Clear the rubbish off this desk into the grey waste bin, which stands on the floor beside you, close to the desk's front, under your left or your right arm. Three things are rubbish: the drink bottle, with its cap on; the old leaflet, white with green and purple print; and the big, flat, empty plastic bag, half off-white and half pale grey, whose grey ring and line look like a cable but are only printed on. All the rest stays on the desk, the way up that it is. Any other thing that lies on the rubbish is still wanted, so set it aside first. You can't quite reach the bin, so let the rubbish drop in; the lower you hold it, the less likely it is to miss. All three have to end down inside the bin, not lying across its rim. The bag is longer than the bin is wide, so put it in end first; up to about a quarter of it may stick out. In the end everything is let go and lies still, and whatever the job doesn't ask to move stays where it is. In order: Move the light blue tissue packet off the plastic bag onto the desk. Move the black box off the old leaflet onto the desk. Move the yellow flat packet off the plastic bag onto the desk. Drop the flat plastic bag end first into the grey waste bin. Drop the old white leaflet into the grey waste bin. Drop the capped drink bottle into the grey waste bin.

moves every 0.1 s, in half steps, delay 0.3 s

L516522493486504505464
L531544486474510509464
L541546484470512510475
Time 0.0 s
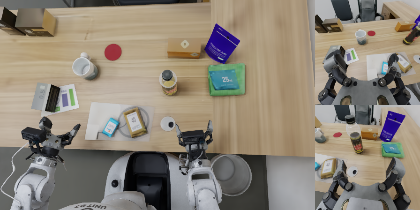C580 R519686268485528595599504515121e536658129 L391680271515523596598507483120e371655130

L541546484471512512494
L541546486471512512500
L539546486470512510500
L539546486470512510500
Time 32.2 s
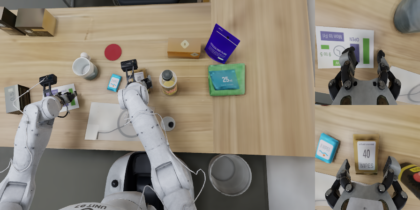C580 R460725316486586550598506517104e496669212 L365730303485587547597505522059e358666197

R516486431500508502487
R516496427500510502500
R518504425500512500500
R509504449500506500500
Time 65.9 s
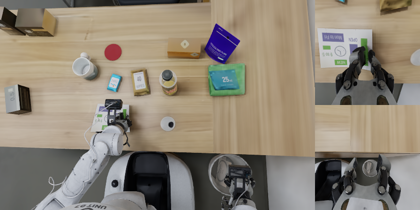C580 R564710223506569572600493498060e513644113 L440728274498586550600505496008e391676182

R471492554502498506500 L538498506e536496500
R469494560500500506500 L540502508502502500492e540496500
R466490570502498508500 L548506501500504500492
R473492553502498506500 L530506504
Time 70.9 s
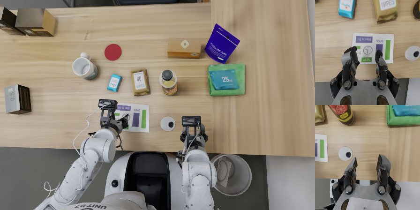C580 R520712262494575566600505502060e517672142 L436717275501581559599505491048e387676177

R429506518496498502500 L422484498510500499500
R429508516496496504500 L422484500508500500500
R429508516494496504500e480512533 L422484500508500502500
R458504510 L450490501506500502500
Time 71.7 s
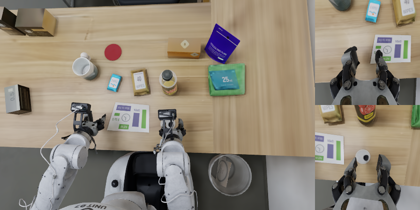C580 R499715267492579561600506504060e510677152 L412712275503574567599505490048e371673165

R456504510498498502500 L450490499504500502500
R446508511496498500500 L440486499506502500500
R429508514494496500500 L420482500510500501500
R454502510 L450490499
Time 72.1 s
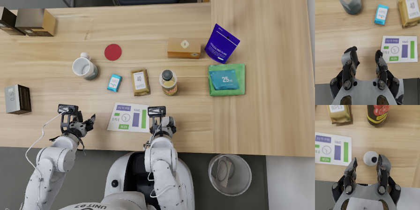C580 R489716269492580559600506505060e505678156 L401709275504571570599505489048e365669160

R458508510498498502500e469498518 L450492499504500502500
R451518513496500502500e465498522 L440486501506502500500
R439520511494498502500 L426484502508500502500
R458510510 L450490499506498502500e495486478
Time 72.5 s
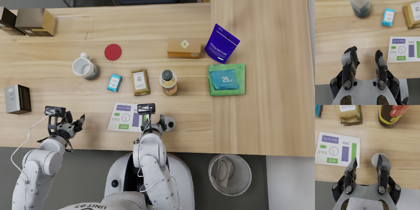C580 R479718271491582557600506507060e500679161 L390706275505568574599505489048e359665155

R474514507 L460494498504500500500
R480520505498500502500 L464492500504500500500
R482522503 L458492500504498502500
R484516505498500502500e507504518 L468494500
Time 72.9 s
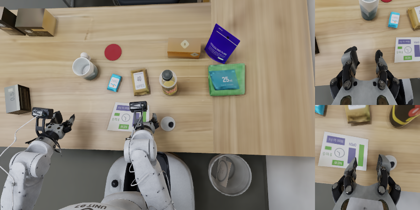C580 R471721273491583554600506507060e495678165 L380704275506564577599505488048e356662151

R486514505e511504517 L474498499502500500500
R490512505498498498500 L480496499
R492510502 L482498499502500502500
R492508502 L482496501
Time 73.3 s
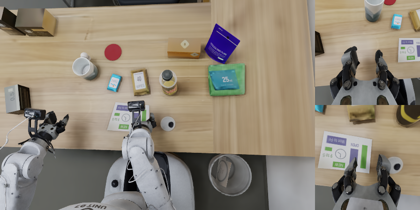C580 R467725273490584553599508507060e495679166 L374702276506562578599505489048e355660148

R490508503 L482498499
R490508503 L482498499502500500500
R492504502e509502510 L488500501
R496500500e508502508 L494500500
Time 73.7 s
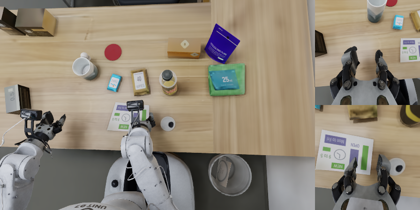C580 R466728274490585552599506508060e496679168 L371702276506561579599506488048e354659147

hold
hold
hold
R498506500
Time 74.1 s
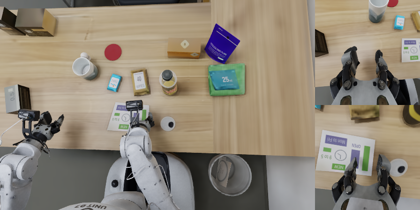C580 R465728274490585552599507508060e497679169 L369702275506560579599506489048e354659147

R498512500498500500500
R498514498
R498512500
R498514500
R498512500
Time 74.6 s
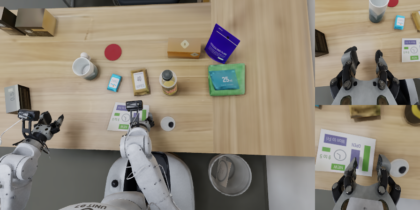C580 R465730274490585552599507508060e497679169 L369701275506561579599506489048e354659147

R500510500e512502507
R500510500e512504507
R502510502
R498510500
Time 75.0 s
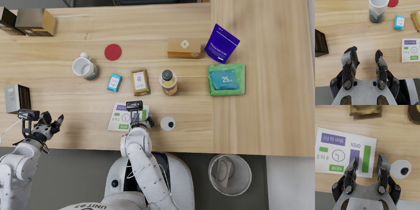C580 R465732274490585552599507508060e497679169 L369701276506560579599506489048e354659147

R498510500
R500512500
R500500500
R500500500500500500500
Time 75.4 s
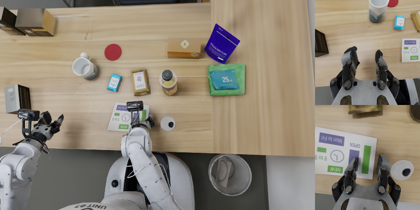C580 R465733274490585552599507508060e498680170 L369701276506560579599506489048e354659147

hold
hold
R500502498500500500460
R500502498500500500460
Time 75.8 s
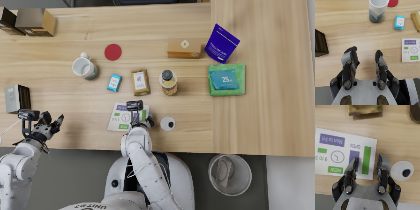C580 R465733274490584553599507508060e498680170 L369701276506560579599506489048e354659147

R500502498500500500460
R500502498500500500471
R500502500500500500484
R500502500500500500492
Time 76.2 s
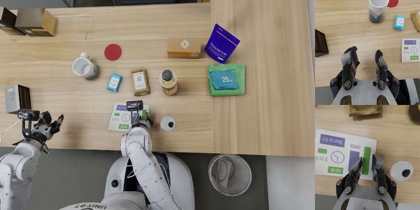C580 R465733275490584553599507508022e498680170 L369701276506560579599506489048e354659147

R500502500500500500492
R500502500500500500492
hold
hold
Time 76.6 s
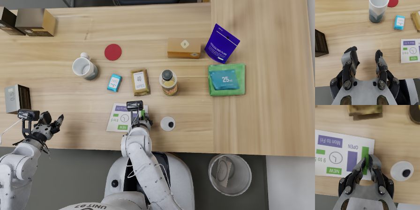C580 R465733275490584553599507508008e499680170 L369701276506560579599506489049e354659147

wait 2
R522490495
R544478492
R562466493504502500492
R566462495508502500492
R568462492506500500492
R550472495
R550470495504502500492
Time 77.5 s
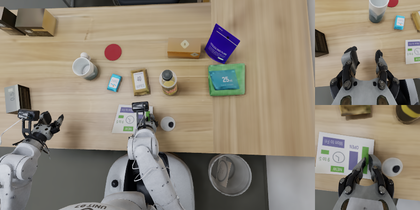C580 R473729273490584554599507508008e503680167 L369701276506560579599506489048e354659147

R558468491
R572464492506502500492
R552472495
R552474493
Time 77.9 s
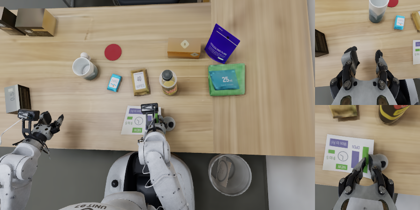C580 R483724271489583555599507509008e509680162 L369701276506560579599506489049e354659147

R558470491502500498492
R574466492504502496492
R552476493
R554478491504502498492
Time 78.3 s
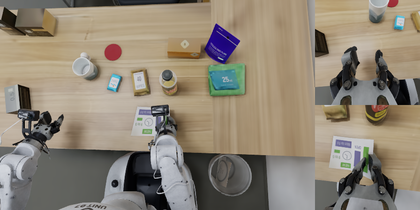C580 R494718269490582557599507509008e515679158 L369701276506560579599506489049e354659147

R561476489502500496492
R575472488504502494492
R554478493e515492485
R552480491502502496493
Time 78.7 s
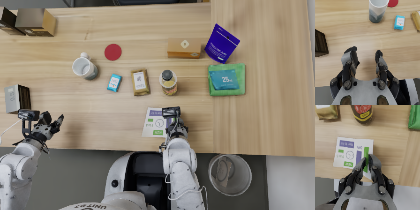C580 R505714267491581558600505509008e521677155 L369701276506560579599506489049e354659147

R561478487
R575476486502502494493
R556482489500502494493
R554484489500502494493
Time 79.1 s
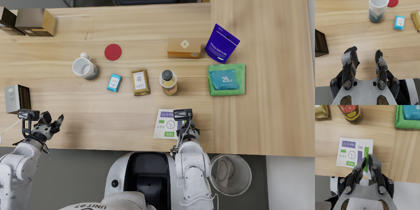C580 R516710265493581559600503508008e525675151 L369701276506560579599506489049e354659147

R563482487502502494493
R577480484502504492493e545476482
R554484489500502494493e541480488
R554484489500500492493
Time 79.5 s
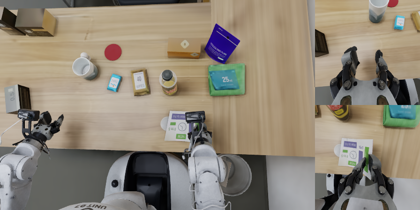C580 R528707262496581558600499507008e530673149 L369701276506560579599506489049e354659147

R561484485500502492493
R575482482500504492493
R553484487e531476484
R553486485502502494493e533472478
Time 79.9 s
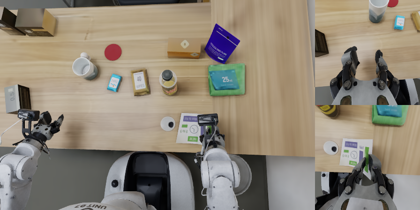C580 R540705259500582558600495506008e537669145 L369701276506560579599506489049e354659147

R563486477499500490493
R573486472499502490493
R551488481500502494493
R549490475500502494493e515474475
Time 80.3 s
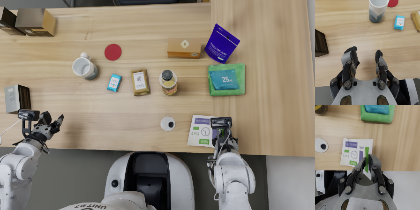C580 R551702255504582557600492505008e542665142 L369701276506560579599506489049e354659147

R556490467500502492493e512468467
R568490458497502490493
R547492472498502494493
R544494468500504494493
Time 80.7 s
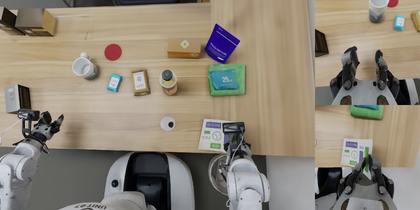C580 R562700250508582557599487504008e544660137 L369701276506560579599506489049e354659147

R548494457500502494493
R559496447498504492493
R542496462500504494493
R536498458500502494493
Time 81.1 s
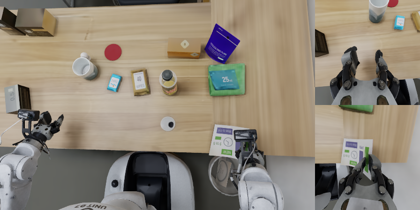C580 R572698244512582556598482504008e543656131 L369701276506560579599506489049e354659147

R541498448500502494493
R551500437498504492493
R536500454498504494493
R530500452498502494493
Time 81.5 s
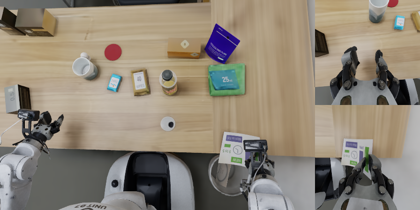C580 R581698235516581556598478503008e540652125 L369701276506560579599506489049e354659147

R533500444500502494493
R540504430498504492493
R529502448498504494493
R525502449498502496493
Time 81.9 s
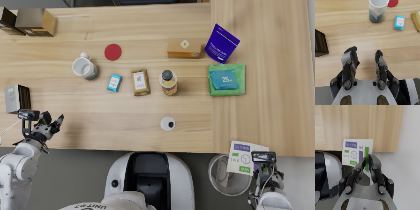C580 R588698226520581555597474503008e535647119 L369701276506560579599506489049e354659147

R527502441500502494493
R536506424498504492493
R523506447498504494493e477474481
R523510449498504494493
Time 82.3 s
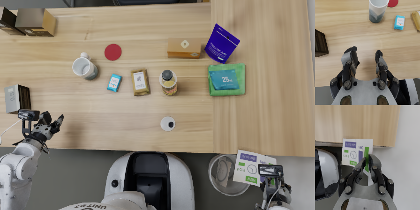C580 R594698215524581554596471502008e529643115 L369701276506560579599506489049e354659147

R525514443498502494493
R530520426498504492493
R521512449498502494493
R516528455498502494493
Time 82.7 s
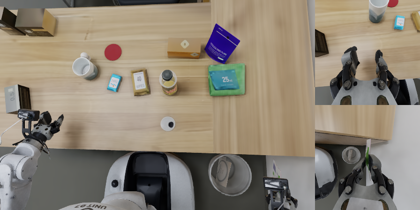C580 R599700204528580553594466501008e524638111 L369701276506560579599506489049e354659147

R520540457500502492493
R519554447498504492493
R510534469
R505542482500502496493
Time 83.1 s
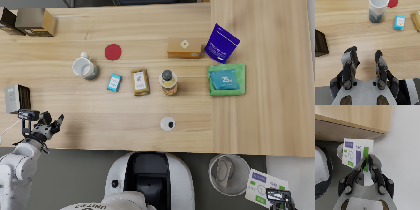C580 R604704194533579552592461500008e519636109 L369701276506560579599506489049e354659147

R507558488500502494493
R503574482500504494493
R500548492
R498550496500500498493
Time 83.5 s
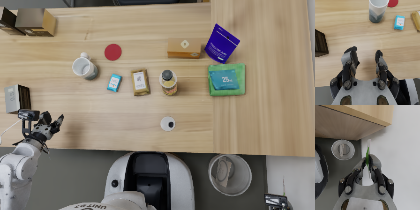C580 R607713187538578550590456500008e517638110 L369701276506560579599506489049e354659147

R500562500500500496493
R496576502500502496493
R496552506
R496554506500500498493
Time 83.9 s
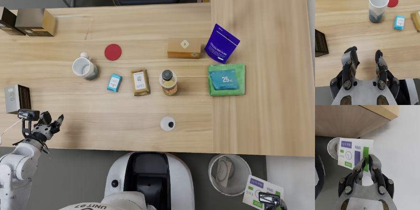C580 R607724184541577549588453499008e517642112 L369701276506560579599506489049e354659147

R502562506500500496493
R496576504500500496493
R498552506
R496554506
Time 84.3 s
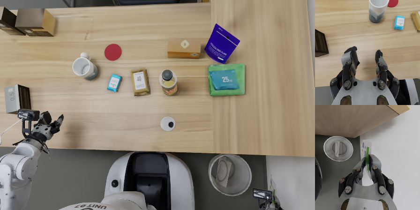C580 R608736184544576548587451498008e519648115 L369701276506560579599506489049e354659147

R500562506
R496576504500500498493
R498554506
R496554508
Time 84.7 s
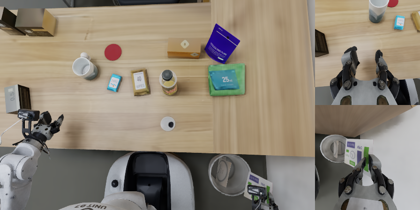C580 R608748184546575548586449498008e521653120 L369701276506560579599506489049e354659147

R500562508
R496576506
R498552506
R498552508
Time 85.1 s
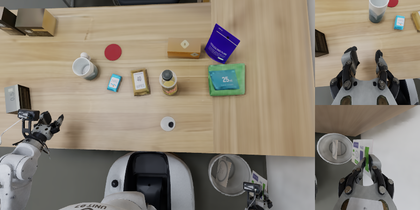C580 R607760184547574548585448498008e523659126 L369701276506560579599506489049e354659147

R500556508
R498558508
R500544508
R500534508
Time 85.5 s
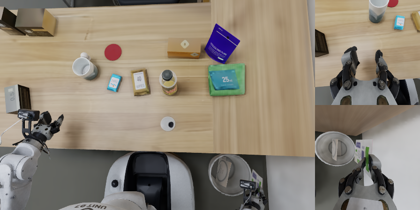C580 R607772184547574548585448498008e526665134 L369701276506560579599506489049e354659147

R498528506
R498524506
R498520508
R500516508
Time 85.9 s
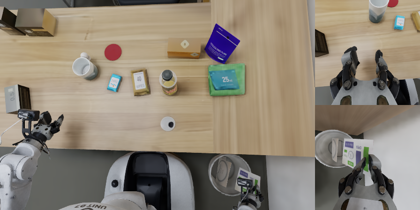C580 R607781184546575548586448498008e530670142 L369701276506560579599506489049e354659147

R500514508
R500514506
R498514508
R498510508
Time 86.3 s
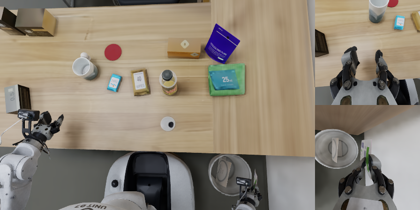C580 R607785183546575548586448498008e532672147 L369701276506560579599506489049e354659147

R498504508
R500500508
R500498508
R500498508
